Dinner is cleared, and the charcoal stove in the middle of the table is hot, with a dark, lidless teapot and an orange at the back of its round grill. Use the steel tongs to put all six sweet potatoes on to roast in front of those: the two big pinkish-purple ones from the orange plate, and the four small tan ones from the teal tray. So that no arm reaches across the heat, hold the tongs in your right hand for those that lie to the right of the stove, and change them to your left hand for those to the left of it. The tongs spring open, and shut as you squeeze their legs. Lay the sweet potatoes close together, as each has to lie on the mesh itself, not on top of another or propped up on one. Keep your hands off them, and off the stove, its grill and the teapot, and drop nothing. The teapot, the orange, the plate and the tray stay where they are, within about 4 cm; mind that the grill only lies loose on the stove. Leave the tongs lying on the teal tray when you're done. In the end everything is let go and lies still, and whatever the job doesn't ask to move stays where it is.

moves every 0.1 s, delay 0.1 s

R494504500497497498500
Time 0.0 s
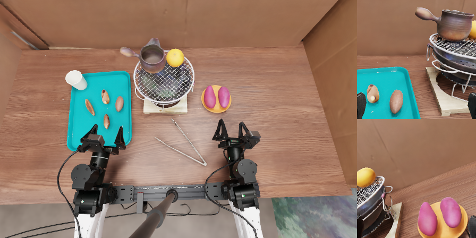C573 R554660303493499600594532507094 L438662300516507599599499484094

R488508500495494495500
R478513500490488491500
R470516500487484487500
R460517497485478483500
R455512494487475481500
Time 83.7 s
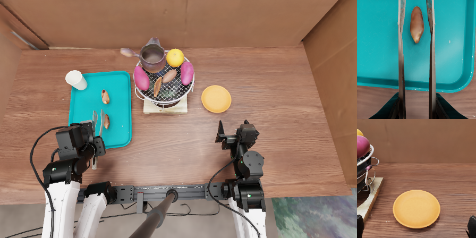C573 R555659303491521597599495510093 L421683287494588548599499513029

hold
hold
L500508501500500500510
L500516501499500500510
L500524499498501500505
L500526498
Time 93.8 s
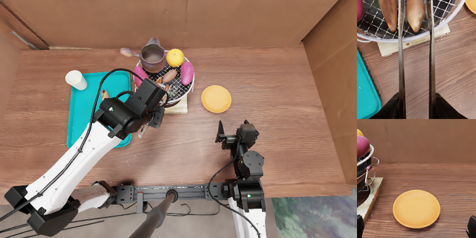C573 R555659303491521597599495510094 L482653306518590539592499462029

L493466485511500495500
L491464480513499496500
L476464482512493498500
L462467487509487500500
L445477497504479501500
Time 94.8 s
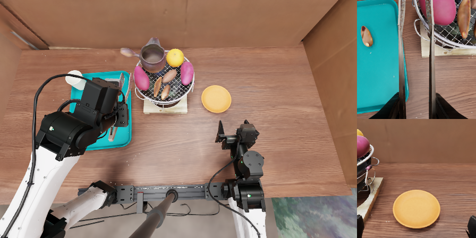C573 R555659303491521597599495510094 L450643307503584554600498497029

L455555517498485501500
L458557515497487501500
L463552514497489500500
L467550513496490500500
L473546511496492500500
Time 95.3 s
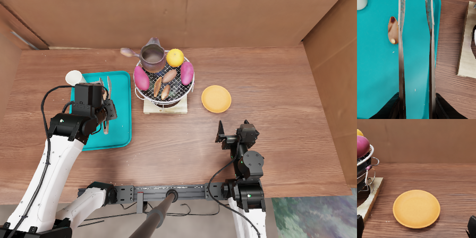C573 R555659303491521597599495510094 L431667317491585552598499520029

L476541510496493500500
L480533508497494500500
L483528507498495500500
L488521504498497500500
L491516502498498500500
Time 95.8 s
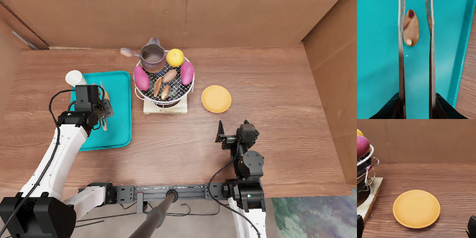C573 R555659303491521597599495510094 L422681321486586549595499530029

L496509500
L499505499
L500502499
L500502499
L500502499
L500502499
L500502499
hold
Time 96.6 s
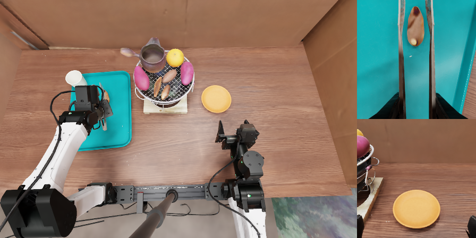C573 R555659303491521597599495510094 L421683321485587548595499530029

hold
hold
hold
L500508500500500500514
L500516499500500500514
L499524497498501500507
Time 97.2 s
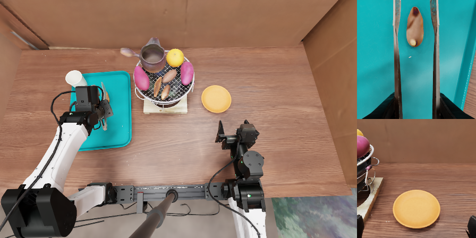C573 R555659303491521597599495510094 L421684322485586549595499530039

L499527496
L499526498
L500524497
L500519498498501500500
L500515498
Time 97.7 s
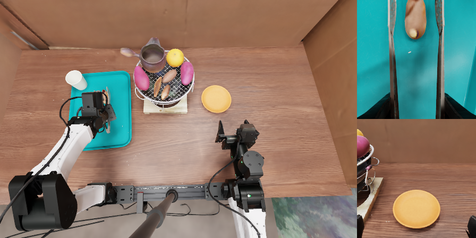C573 R555659303491521597599495510094 L420696321486587547596500529043

L500510499
L500507499
L500504499
hold
hold
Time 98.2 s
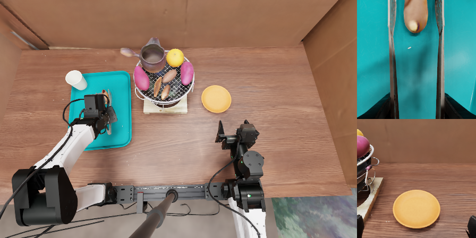C573 R555659303491521597599495510094 L420699320486587547596500529043

hold
hold
L500500500500501499460
L500500500500501499460
L500501499499500500473
L500500500500500500473
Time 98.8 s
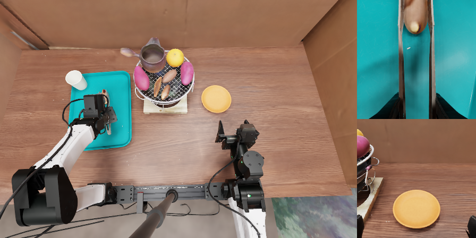C573 R555659303491521597599495510094 L420699321487587547596499528028

L500500500500500500473
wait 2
L500490498503500501490
L500479497507500501490
L503461493510500503490
L506444494513501505490
L519434487511504505490
L531432479508506504490
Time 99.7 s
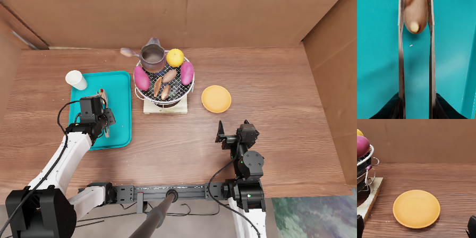C573 R555659303491521597599495510094 L423689314486586550597501525028

L539426478508507502490
L540419481511506501490
L541419480511506500490
L541423477511505499490
L541425475510504498490
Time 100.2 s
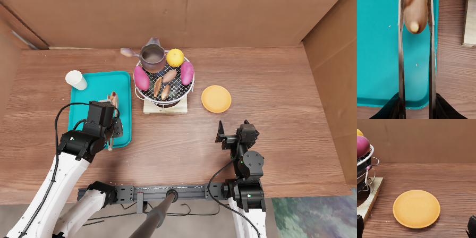C573 R555659303491521597599495510094 L442667299493587548600505506028

L540426474510503497490
L541430479510502496490
L543436485509502496490
L547449495507503496490
L549457503506504495490
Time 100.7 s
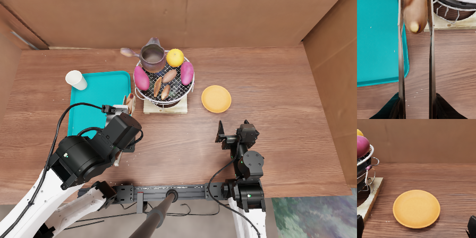C573 R555659303491521597599495510094 L460646287500587548599505490028

L548467511505504495490
L546474515504506496490
L542482519504507497490
L540486519503508497490
L536488518503509497490
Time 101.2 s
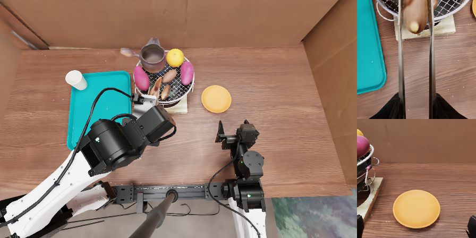C573 R555659303491521597599495510094 L481640293506588548598503481028

L533488516502509497490
L526488512503508497490
L521487510503507496490
L513486506504504496490
L508485504504503496490
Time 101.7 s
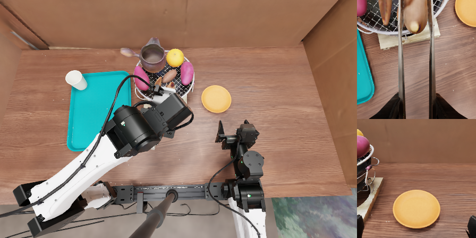C573 R555659303491521597599495510094 L491641297511589545596503472028

L505485503504501497490
L504485504504501497490
L504486504504500497490
L503487503504500497490
L502489502504500498490
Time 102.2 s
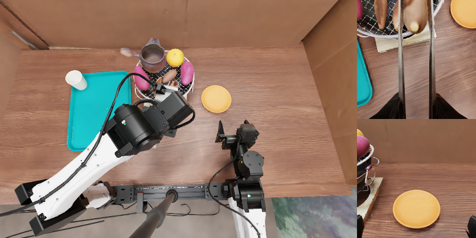C573 R555659303491521597599495510094 L492639298513588546596501471028

L500493501503500499490
L500494501
L500495501
L500496501
L499498500
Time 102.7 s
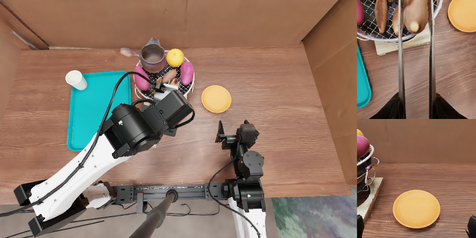C573 R555659303491521597599495510094 L492638298514587547596501471028

hold
hold
hold
hold
hold
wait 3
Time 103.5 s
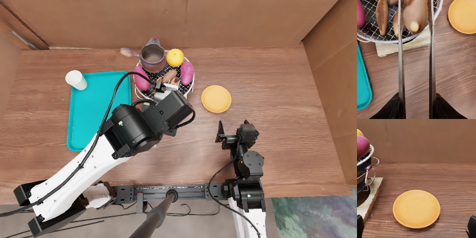C573 R555659303491521597599495510094 L492637299514587548596501471028

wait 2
L500502500
L500502500
L502510504498500500490
L503519509497499500490
L503528513496499501490
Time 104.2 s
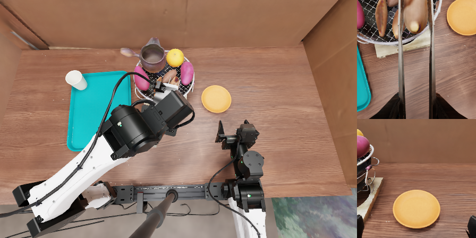C573 R555659303491521597599495510094 L494638299515586549596500471028

L503532514494499502490
L502533515493499502490
L504535515493499502490
L505535513492500502490
L504532510492500502490
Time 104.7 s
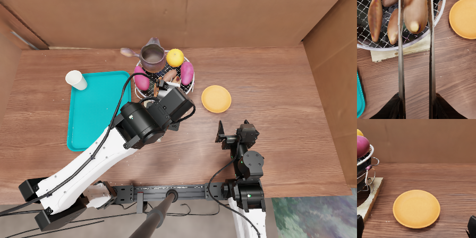C573 R555659303491521597599495510094 L495647305514587548596500472028

L503525507493500502490
L502521506494500501490
L502518504495500501490
L501516503495500501490
L501514502495500501490
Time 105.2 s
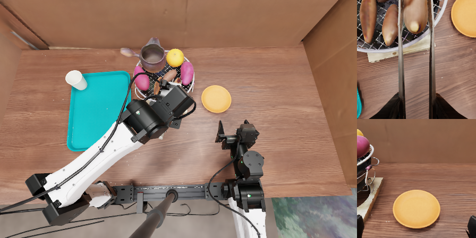C573 R555659303491521597599495510094 L495651306514588546596500472028

L501513502495500501490
L501513503495499501490
L501513503495499501490
L501511502496499501490
L500506500
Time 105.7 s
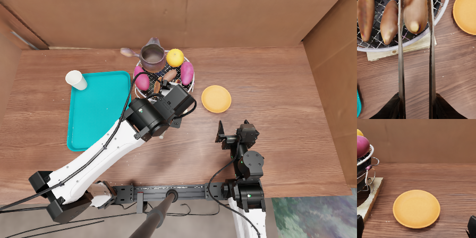C573 R555659303491521597599495510094 L496654307513589543596500472028

hold
hold
hold
hold
L499500500500500500514
hold
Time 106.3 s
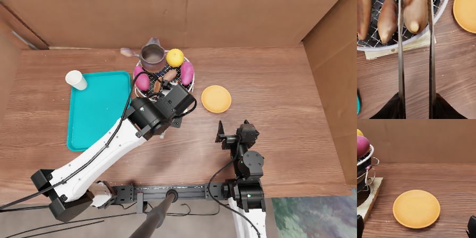C573 R555659303491521597599495510094 L496654307513590542596499472029

hold
L500500499500500500489
L500501499500500500489
L500501499500500500494
hold
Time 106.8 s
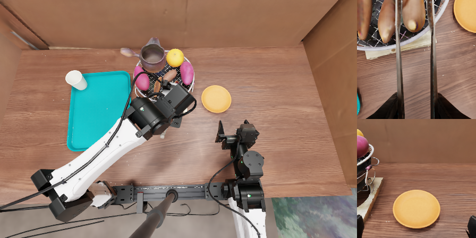C573 R555659303491521597599495510094 L495654307512590542596500472032

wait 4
L499491498502500498500
L498483496503500496500
L496476494505500495500
L496470492507500494500
L493466485512500496500
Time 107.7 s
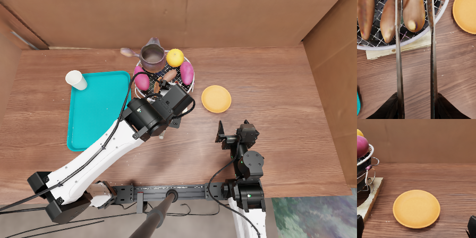C573 R555659303491521597599495510094 L495652306514589544596498472032

L491464478515499499500
L471470477516495501500
L449477481516489501500
L428485486515485502500
L420487488514484501500
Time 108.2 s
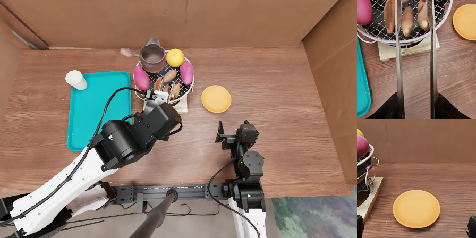C573 R555659303491521597599495510094 L482641297514580559597500476032

L421496496513484501500
L425505502512485502500
L436522510509488504500
L443534515506491506500
L454550522503495507500
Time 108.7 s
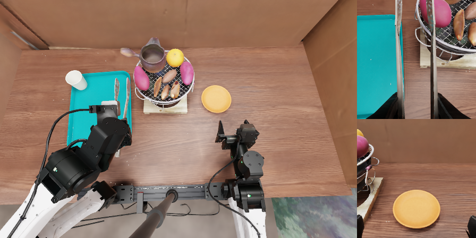C573 R555659303491521597599495510094 L451645299500568574600498502032

L463560526501499506500
L470568529499502505500
L473571530498503505500
L477571530497504504500
L478571530497504504500
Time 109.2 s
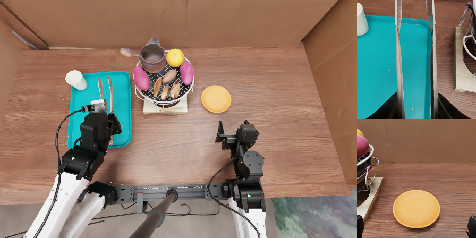C573 R555659303491521597599495510094 L435667313491561578599499512032

L480567526496504503500
L482561523496503502500
L486552519497503502500
L488546517497503501500
L493539511497503501500
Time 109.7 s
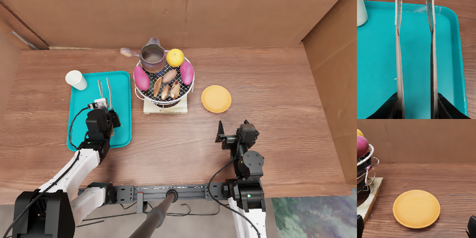C573 R555659303491521597599495510094 L424694326487561578599501516032

L496533507497503501500
L499529503498504500500
L500527502498503500500
L501528500497503500500
L502528499497503501500
